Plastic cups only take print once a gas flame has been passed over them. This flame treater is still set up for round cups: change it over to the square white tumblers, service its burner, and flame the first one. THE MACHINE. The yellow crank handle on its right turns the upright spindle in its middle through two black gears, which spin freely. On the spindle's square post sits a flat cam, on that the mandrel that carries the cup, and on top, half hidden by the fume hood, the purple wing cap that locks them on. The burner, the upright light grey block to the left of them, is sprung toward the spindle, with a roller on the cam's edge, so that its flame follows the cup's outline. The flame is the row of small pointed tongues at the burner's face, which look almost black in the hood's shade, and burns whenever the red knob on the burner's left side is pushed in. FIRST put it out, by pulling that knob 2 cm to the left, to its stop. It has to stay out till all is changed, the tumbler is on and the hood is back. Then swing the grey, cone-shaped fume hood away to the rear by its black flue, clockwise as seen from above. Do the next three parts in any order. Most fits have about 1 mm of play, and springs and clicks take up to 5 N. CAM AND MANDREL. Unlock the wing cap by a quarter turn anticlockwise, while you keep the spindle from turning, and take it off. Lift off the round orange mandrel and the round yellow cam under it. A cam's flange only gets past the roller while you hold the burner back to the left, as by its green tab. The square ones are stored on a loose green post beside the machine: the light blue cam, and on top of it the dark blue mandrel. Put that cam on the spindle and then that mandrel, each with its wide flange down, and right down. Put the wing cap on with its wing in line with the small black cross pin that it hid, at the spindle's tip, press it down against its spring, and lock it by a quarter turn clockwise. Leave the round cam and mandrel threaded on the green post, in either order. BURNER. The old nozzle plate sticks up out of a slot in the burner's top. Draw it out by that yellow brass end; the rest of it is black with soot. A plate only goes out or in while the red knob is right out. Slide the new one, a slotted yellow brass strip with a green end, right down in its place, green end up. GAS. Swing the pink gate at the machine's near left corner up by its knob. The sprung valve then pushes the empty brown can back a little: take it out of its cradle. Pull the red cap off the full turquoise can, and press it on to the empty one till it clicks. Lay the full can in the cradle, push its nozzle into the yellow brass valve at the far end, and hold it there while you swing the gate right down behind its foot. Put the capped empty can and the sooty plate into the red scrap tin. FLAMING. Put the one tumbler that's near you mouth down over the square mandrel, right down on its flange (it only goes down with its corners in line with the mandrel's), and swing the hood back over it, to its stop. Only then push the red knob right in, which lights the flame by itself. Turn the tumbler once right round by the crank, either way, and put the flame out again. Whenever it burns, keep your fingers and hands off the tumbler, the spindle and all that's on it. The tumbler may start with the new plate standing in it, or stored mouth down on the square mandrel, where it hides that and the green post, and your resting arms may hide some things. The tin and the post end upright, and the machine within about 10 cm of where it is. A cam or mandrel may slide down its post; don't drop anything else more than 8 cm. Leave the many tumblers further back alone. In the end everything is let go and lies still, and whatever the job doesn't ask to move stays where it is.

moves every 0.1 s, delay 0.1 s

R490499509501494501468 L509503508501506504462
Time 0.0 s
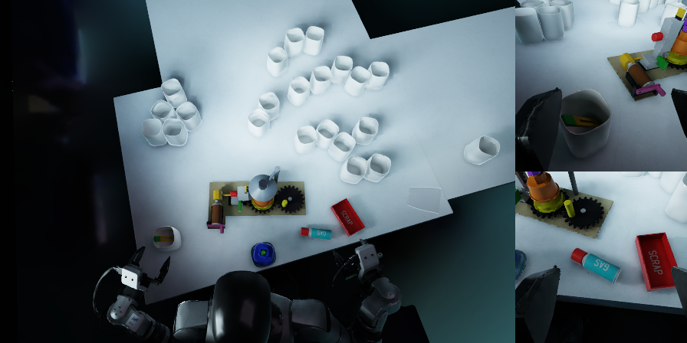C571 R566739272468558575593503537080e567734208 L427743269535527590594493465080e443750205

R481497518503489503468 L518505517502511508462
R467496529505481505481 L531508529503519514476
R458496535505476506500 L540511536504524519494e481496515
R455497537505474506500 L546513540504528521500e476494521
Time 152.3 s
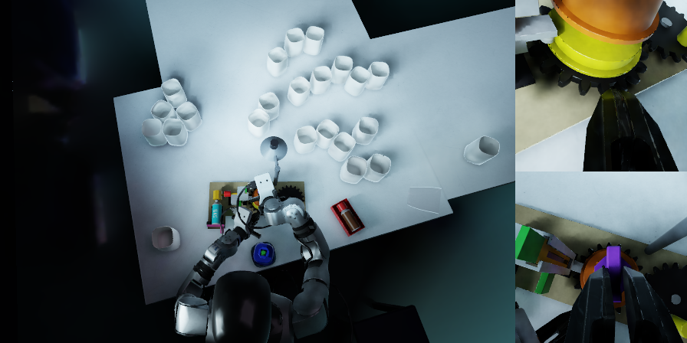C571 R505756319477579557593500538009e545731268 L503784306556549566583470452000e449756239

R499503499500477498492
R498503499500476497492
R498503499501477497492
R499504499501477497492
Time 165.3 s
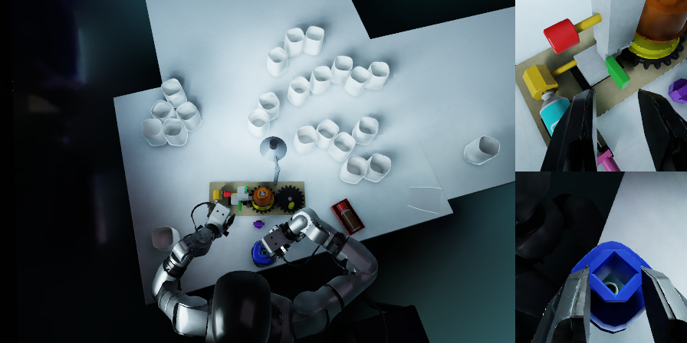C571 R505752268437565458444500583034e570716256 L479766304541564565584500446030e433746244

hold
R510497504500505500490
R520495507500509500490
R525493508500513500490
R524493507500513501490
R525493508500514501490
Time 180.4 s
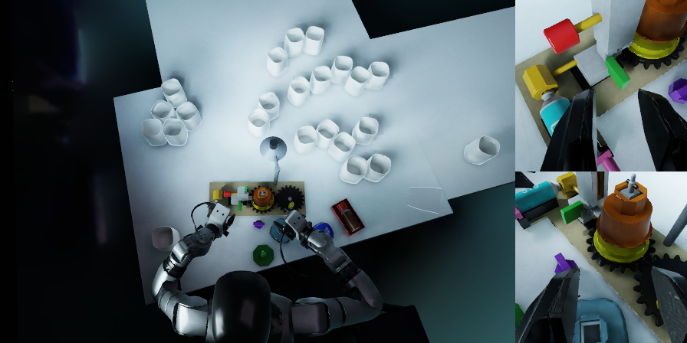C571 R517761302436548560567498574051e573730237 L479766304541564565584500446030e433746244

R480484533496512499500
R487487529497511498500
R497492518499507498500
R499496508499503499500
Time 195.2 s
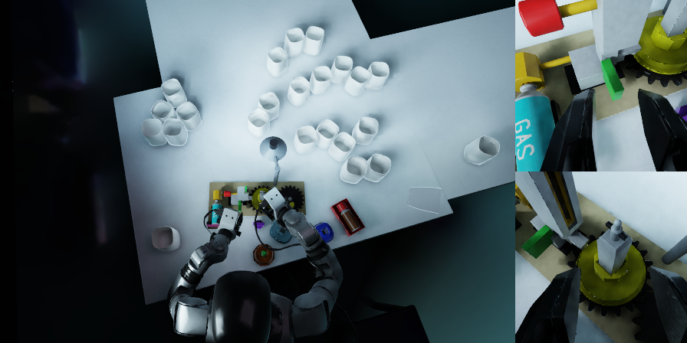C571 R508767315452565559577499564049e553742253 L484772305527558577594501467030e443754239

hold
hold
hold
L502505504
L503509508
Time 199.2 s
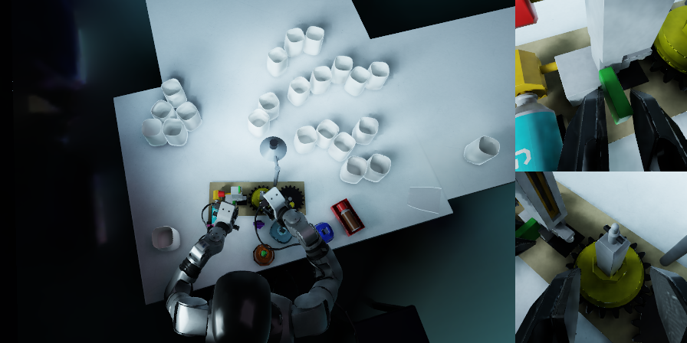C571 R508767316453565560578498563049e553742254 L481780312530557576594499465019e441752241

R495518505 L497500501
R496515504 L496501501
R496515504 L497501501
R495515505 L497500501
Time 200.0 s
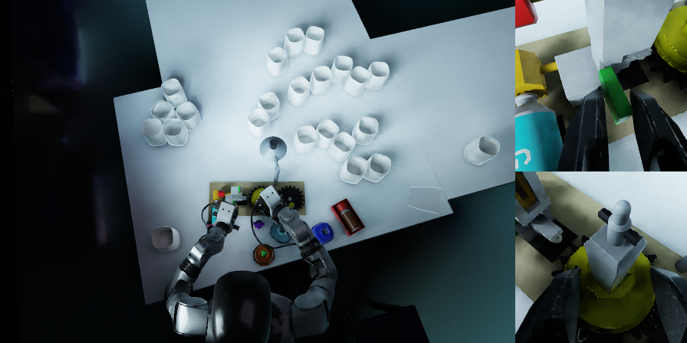C571 R505777320453565560578499563042e550744254 L481780312530557576594499465019e441752241

R500502500500500499465 L497501501
R501502500500500499467 L497500501
R501502500500500499467 L497500501
R501502500500500499467 L496501501
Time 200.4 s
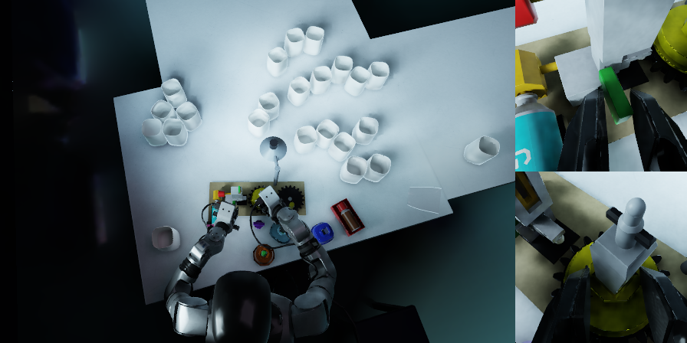C571 R505777320452565560578499563034e549744254 L481780312530557576594499465019e441752241

R501488499 L497500501
R501474499 L497500501
R500462499 L497501501
R501459500 L497500501
R501460499 L497500501
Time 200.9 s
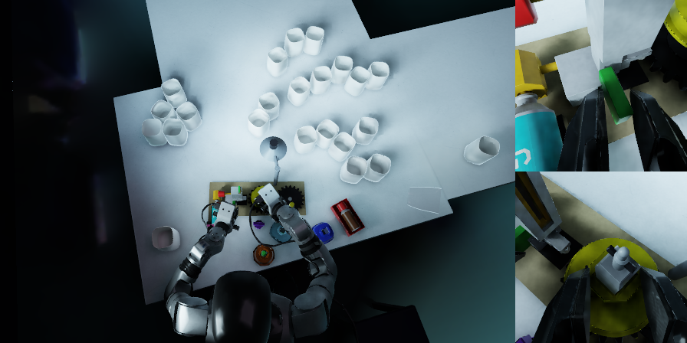C571 R505769320453566559578498563034e549742257 L481780312530557576594499465019e441752241

R501460499 L497500501
R501460499 L497500501
R502460499 L497501501
R501475498 L497501501
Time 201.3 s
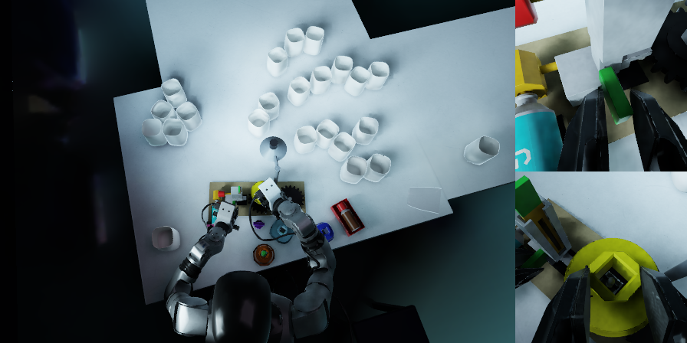C571 R505755320454565560578497563034e548738262 L481780312530557576594499465019e441752241

R501490497 L497501501
R500499498 L497500501
R498498499 L496500501
R498499499 L497501501
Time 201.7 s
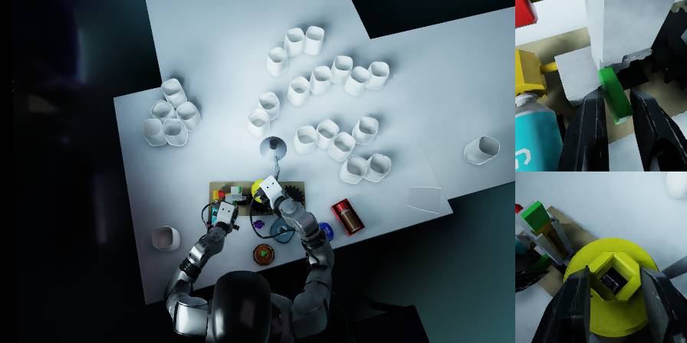C571 R505751320454566560578498562034e547736264 L481780312530557576594499465019e441752241

R498499499 L497500501
L497500501
L497501501
L497500501
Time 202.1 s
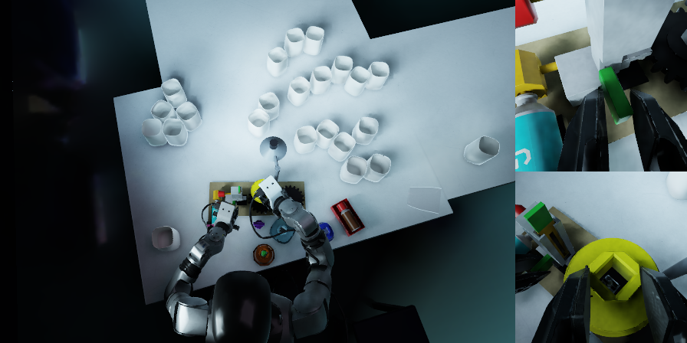C571 R505751319453565560578498563034e548736264 L481780312530557576594499465019e441752241

R500499490500494501490 L497500501
R500498479500488500490 L497501501
R500497472500484500490 L497501501
R497498469499482500490 L496500501
R497498469499482500490 L496500501
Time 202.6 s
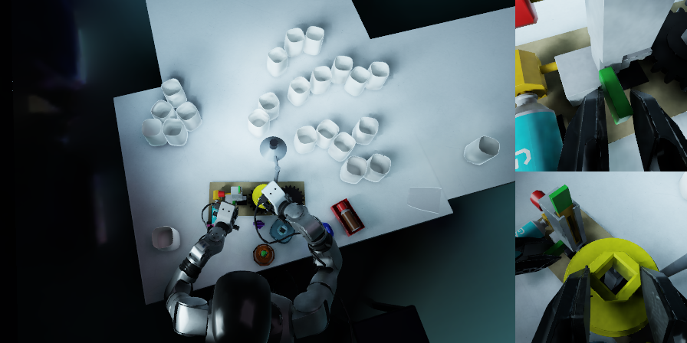C571 R506749312445565552568498574034e555734261 L481780312530557576594499465019e441752241

R497499469500482500490e529485485 L497500501
R498499463500478500490e533481480 L497500501
R496501455499473501490 L496501501
R494502450499467501490 L497501501
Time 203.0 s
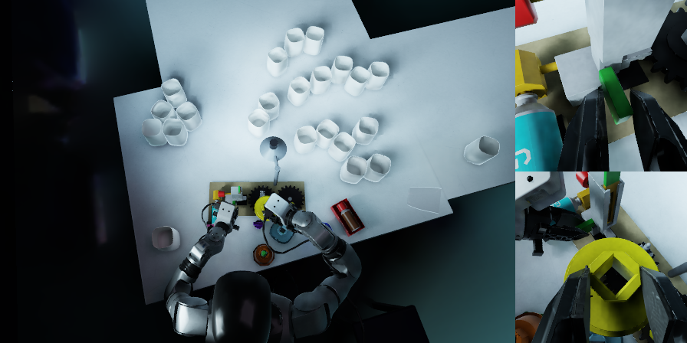C571 R507749299434566537547498588034e565728255 L481780312530557576594499465019e441752241

R493504449499464501490 L497500501
R495506453500464501490 L497501501
R495508454500464501490 L497501501
R497509459501466500490 L497500501
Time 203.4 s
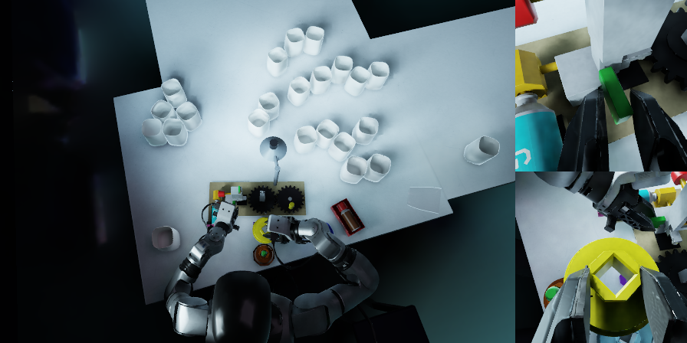C571 R505750282424564504505499600034e572724249 L481780312530557576594499465019e441752241

R499510463501468499490 L496500501
R501512471500475499490 L497501501
R502514477499481499490 L497500501
R502516488499490499490 L496500501
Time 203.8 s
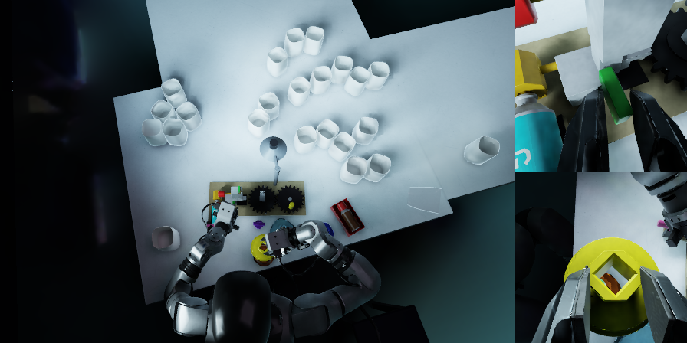C571 R505752271426564481473497596034e572724248 L481780312530557576594499465019e441752241

R502519494499496499490 L497500501
R503514499 L497500501
R503509500 L497500501
R503504501 L497501501
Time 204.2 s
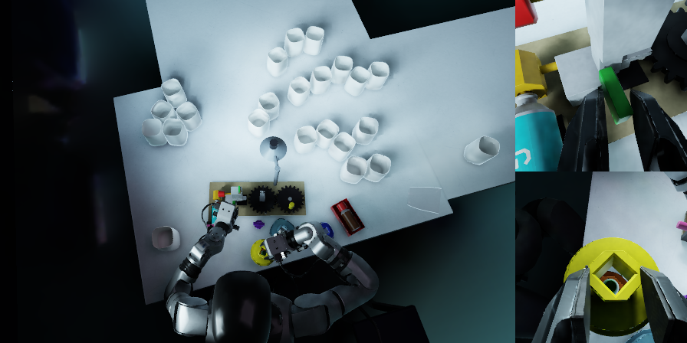C571 R505756269427564476466497594034e572726247 L481780312530557576594499465019e441752241

R502504500 L497500501
R502503500 L497500501
R502503500 L497500501
R502502500 L497501501
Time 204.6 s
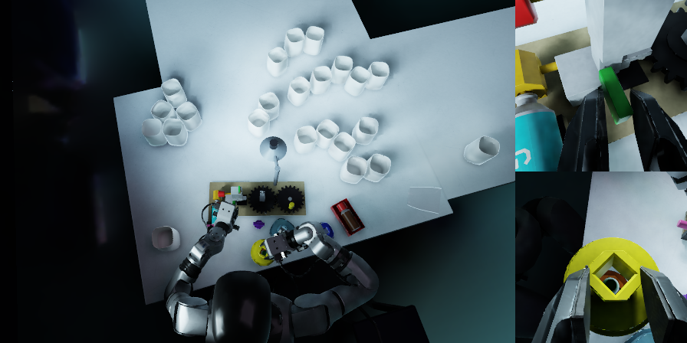C571 R505757269428565476466497594034e572726247 L481780312530557576594499465019e441752241

R502502501 L497501501
R501501501 L497500501
L497500501
L496501501
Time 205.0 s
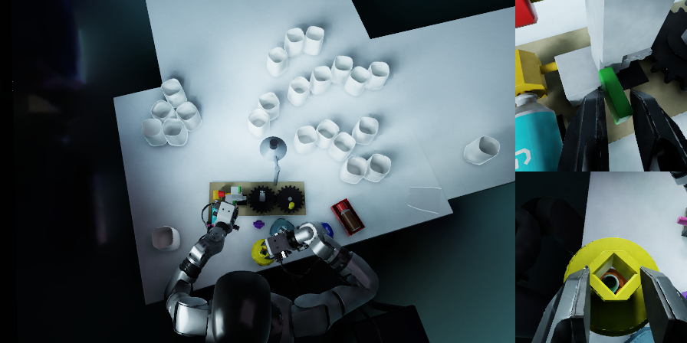C571 R505757269428565476467498595034e572726247 L481780312530557576594499465019e441752241

L497501501
R501504500 L497500501
R501507500 L497500501
R501510500 L497501501
R501509500 L497501501
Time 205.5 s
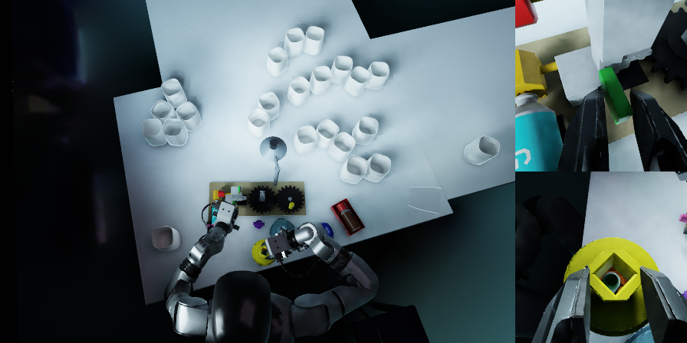C571 R506759269428565476467498594034e572727247 L481780312530557576594499465019e441752241

R500508500 L497500501
R500507501 L496500501
R500506500 L497500501
R500507500 L497500501
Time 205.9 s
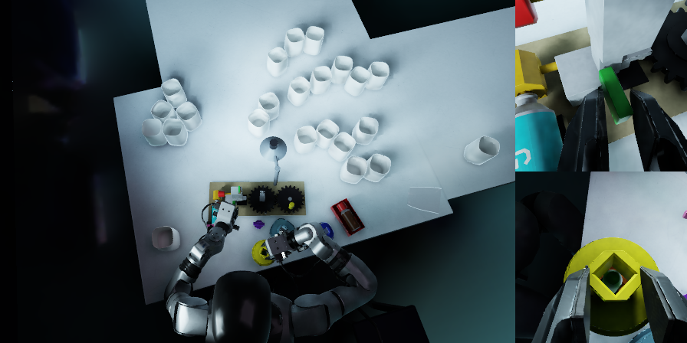C571 R505761269427564476467498594034e571728246 L481780312530557576594499465019e441752241

R500506500 L497501501
R500506500 L497501501
R500506500 L496500501
R500506500 L497500501
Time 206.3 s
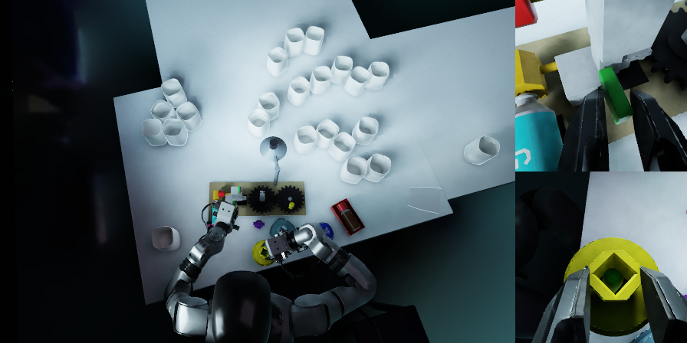C571 R506763269428565476467498594034e571729246 L481780312530557576594499465019e441752241

R500505500 L497500501
R500505500 L496500501
R500506500 L497500501
R500506500 L497500501
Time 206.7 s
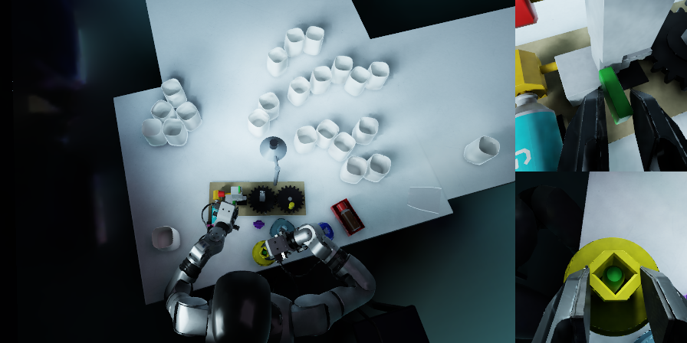C571 R506765269428565476467498594034e571729246 L481780312530557576594499465019e441752241

R500506500 L497501501
R500506500 L497501501
R500504500 L497500501
L496500501
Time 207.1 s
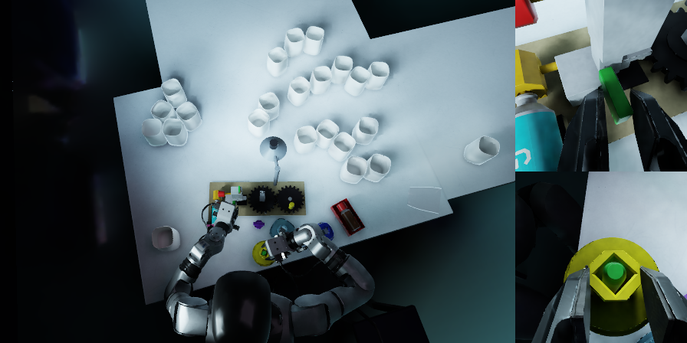C571 R506767269428565476467498594034e570730245 L481780312530557576594499465019e441752241

L497501501
L497501501
L497500501
L497500501
L496500501
L497500501
R500500500500500500517 L497501501
R500500500500500500517 L497501501
R500500500500500500514 L497500501
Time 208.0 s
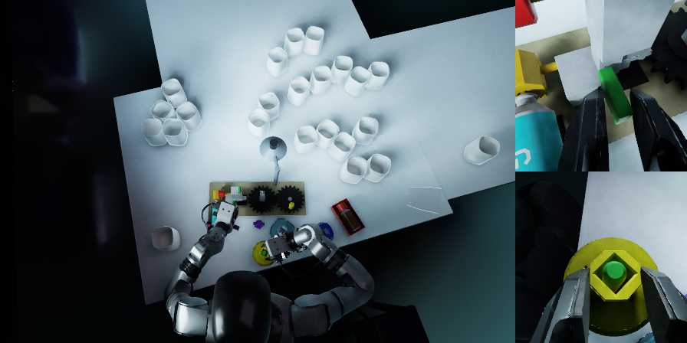C571 R506767269428565476467498594047e570730245 L481780312530557576594499465019e441752241

L497500501
L497501501
L497500501
L497500501
L497501501
L497500501
R504491501 L497500501
R508483502 L497500501
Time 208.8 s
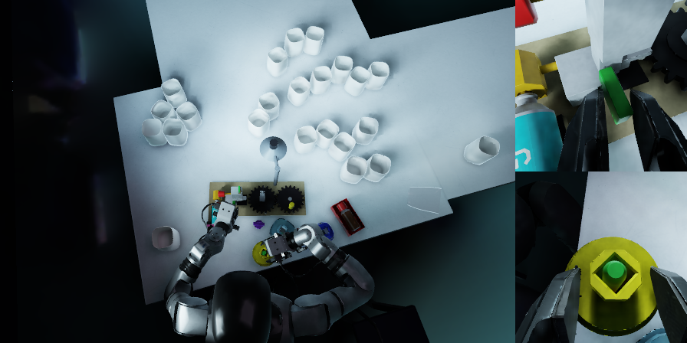C571 R506767269428565476467498594049e570730245 L481780312530557576594499465019e441752241

R511475505 L496501501
R512472507 L497501501
R519483515500502500500 L497500501
R524494522500504500500 L497500501
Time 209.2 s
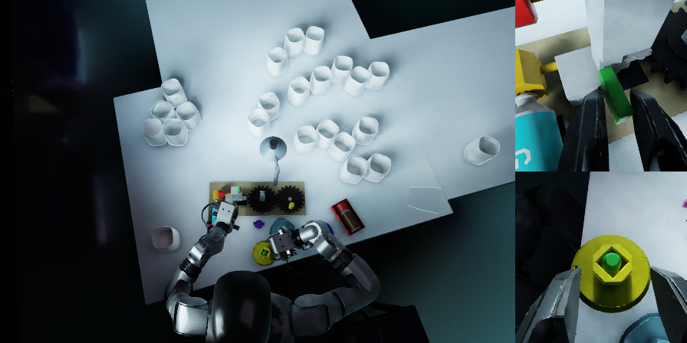C571 R511760271428565476467499594049e572726245 L481780312530557576594499465019e441752241

R526507529501507501500 L497500501
R526514531502507500500 L497501501
R527519532502507500500 L497501501
R529521533502507499500 L497500501
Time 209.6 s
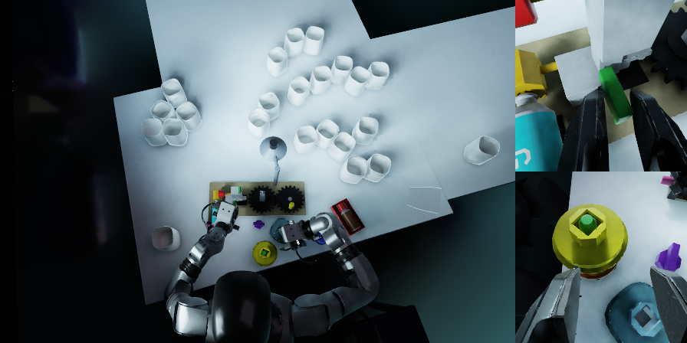C571 R518763280426564480474500597049e571727246 L481780312530557576594499465019e441752241

R527520530501507499500 L496500501
R526519527501506498500 L497501501
R517512516501504498500 L497501501
R510506507 L497500501
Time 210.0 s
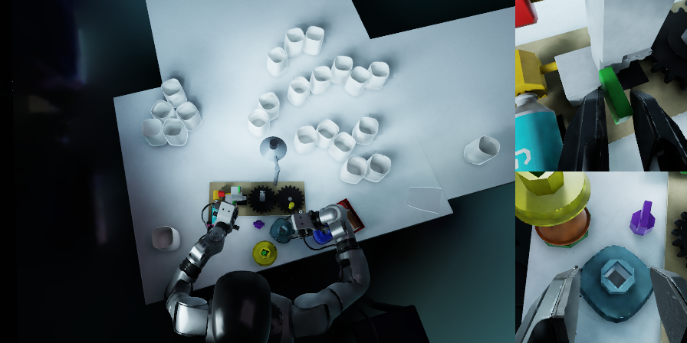C571 R526771290425565487482499598049e567731250 L481780312530557576594499465019e441752241

R504500502 L497500501
R502499502 L497500501
R502499501 L496500501
R501498501 L497501501
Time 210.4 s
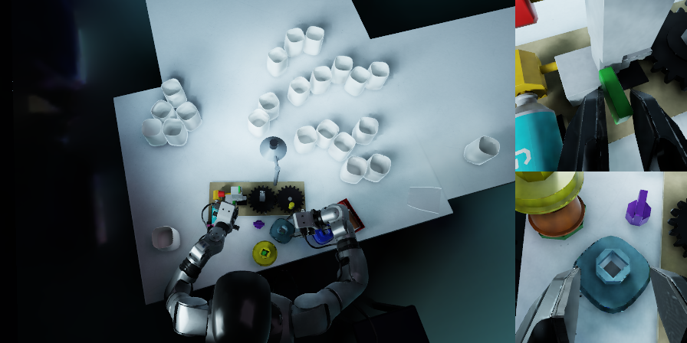C571 R527772290425565487483499598049e567731251 L481780312530557576594499465019e441752241

R501498501 L497501501
L496500501
L497501501
L497500501
L496500501
L497500501
L497501501
R498505500 L497500501
R495511500 L497500501
R493516500 L497501501
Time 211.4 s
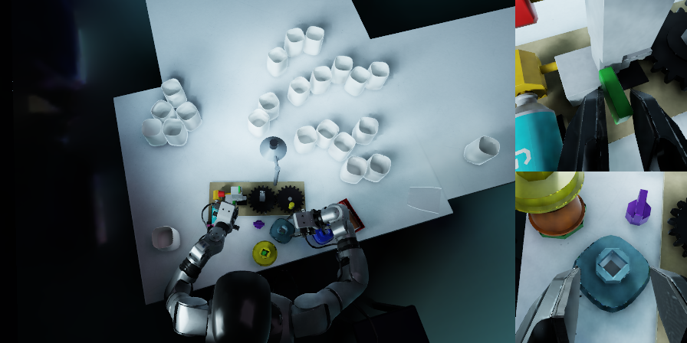C571 R526772290425565487482499598049e566731251 L481780312530557576594499465019e441752241

R493517500500501500500 L497500501
R495515500 L496500501
R495515499 L497501501
R494516498e496502504 L497500501
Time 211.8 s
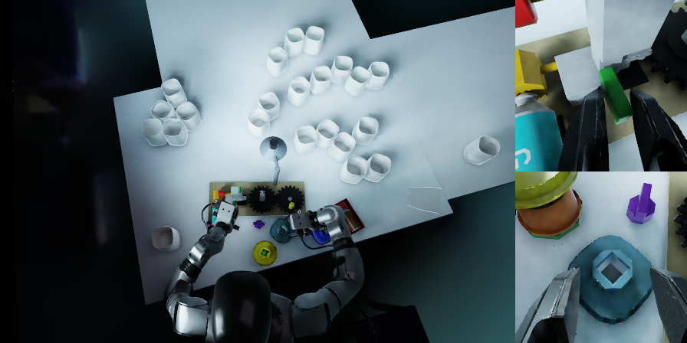C571 R524777290425565488483499598049e564733252 L481780312530557576594499465019e441752241

R493517498e495502505 L497500501
R493515498 L497501501
R495511499 L497500501
R497506499499500500460 L497500501
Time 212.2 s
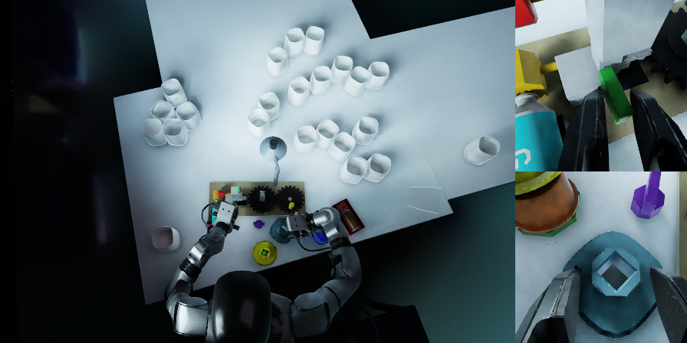C571 R522782290425565488483499599049e563734253 L481780312530557576594499465019e441752241

R499504500500500500460 L497500501
R499502499500500500465 L497501501
R499502499500500500467 L497501501
R499502499499500500467 L496500501
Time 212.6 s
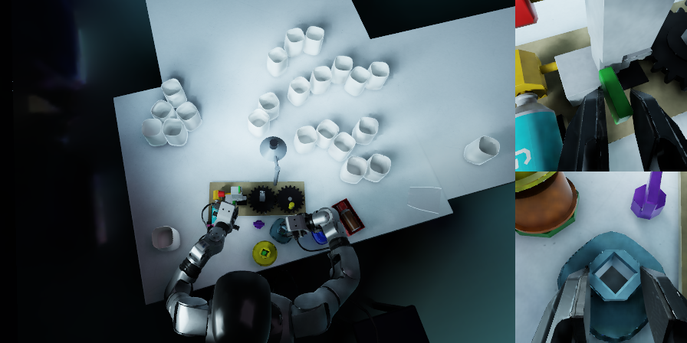C571 R522782290425565488483499598034e563734253 L481780312530557576594499465019e441752241

R500502499499500500467 L497500501
R500492498 L497500501
R500481498 L497501501
R498472498 L497501501
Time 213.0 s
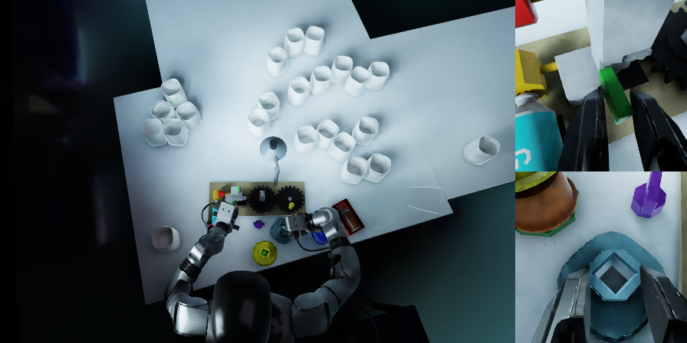C571 R522781290426566487483500598034e563734253 L481780312530557576594499465019e441752241

R495468500 L497500501
R496478501 L497500501
R497488501 L497500501
R498495502 L497500501
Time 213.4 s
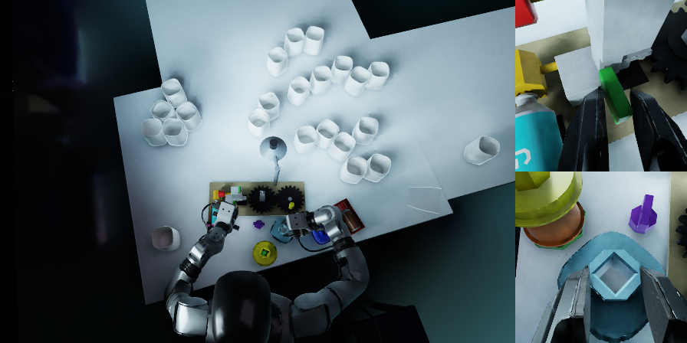C571 R522774289426566487483500599034e567730251 L481780312530557576594499465019e441752241

R499495502 L497500501
R499496502 L497501501
R499496502 L497501501
R500497502 L497500501
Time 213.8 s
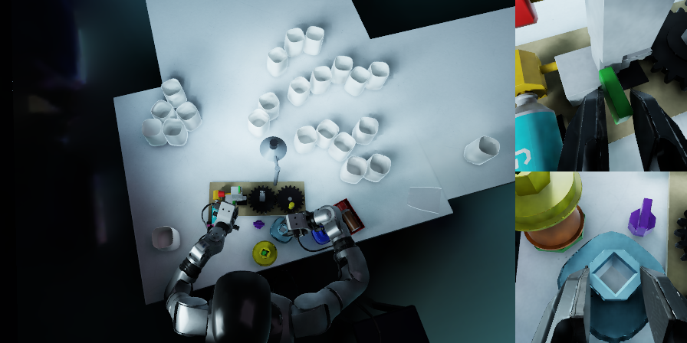C571 R522773289426566487483500599034e567730251 L481780312530557576594499465019e441752241

R500498501 L497500501
L497501501
L496501501
L497500501
L497500501
R500490502500507500490 L497501501
R500479503500514500490 L496500501
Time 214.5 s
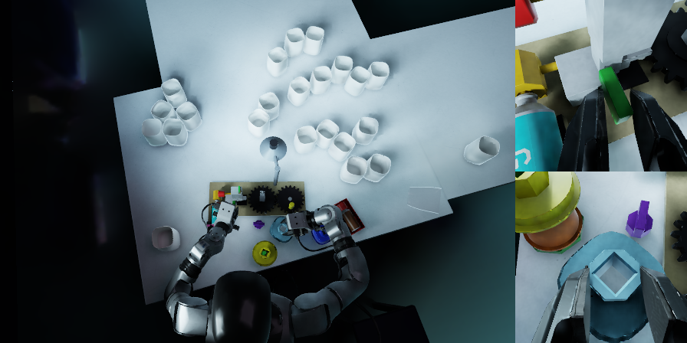C571 R522772290425565489485499599034e569728250 L481780312530557576594499465019e441752241

R499469504500520500490 L496500501
R496464505500523502490 L497500501
R495458508500528502490 L497501501
R495454510500531502490 L496501501
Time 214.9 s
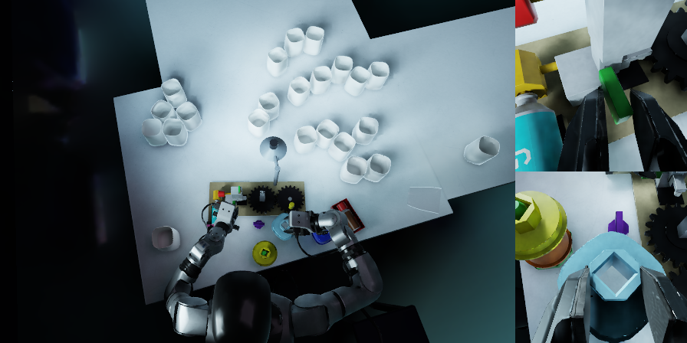C571 R523762292425566507509499600034e573722246 L481780312530557576594499465019e441752241

R491456518499534501490 L497500501
R487462523499535502490 L497500501
R480477535498533501490e482517535 L497501501
R476490542498531500490e468527549 L496501501
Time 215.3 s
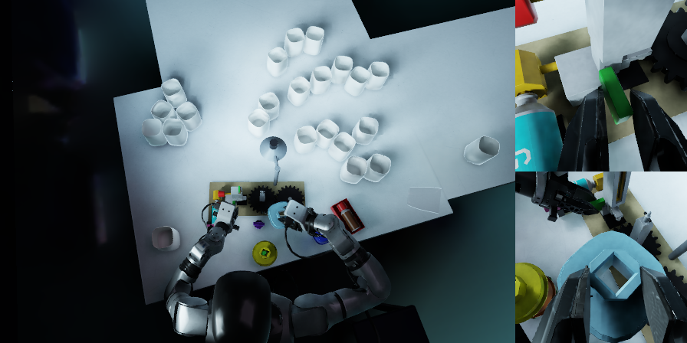C571 R517745301434563541551498586034e572718249 L481780312530557576594499465019e441752241

R474503546497526499490 L497501501
R481511546497524498490 L497500501
R487516536497518498490 L496500501
R491517526498513498490 L496500501
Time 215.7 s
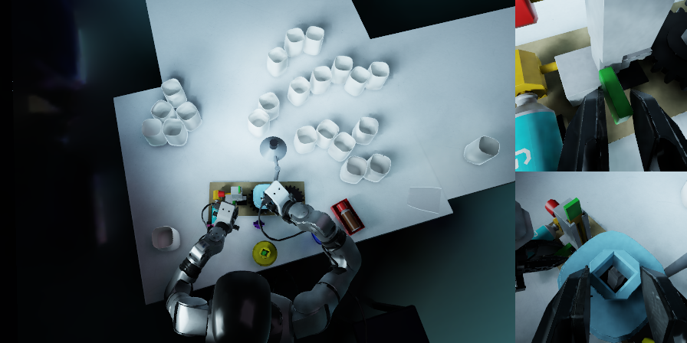C571 R505745315446564555572501569034e561726262 L481780312530557576594499465019e441752241

R499517516499508497490 L497500501
R499516509501503498490 L497501501
R501509506502502498490 L497500501
R500505503 L497500501
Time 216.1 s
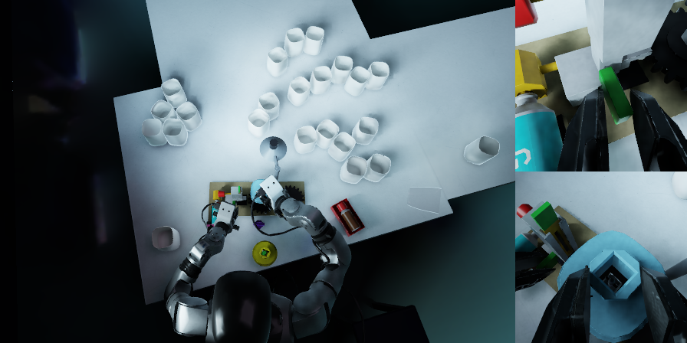C571 R505750319451566557576500565034e556728264 L481780312530557576594499465019e441752241

R500501502 L497501501
R499501502 L497500501
R499501502 L497500501
R499501502 L497501501
L497500501
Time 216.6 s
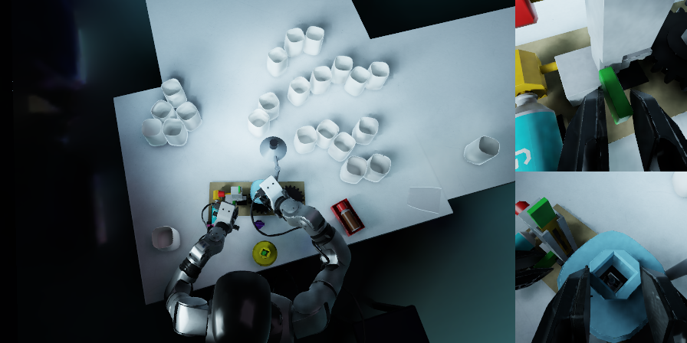C571 R505751319452566558576500565034e556728264 L481780312530557576594499465019e441752241

L496500501
L497501501
L497500501
R500502500 L496500501
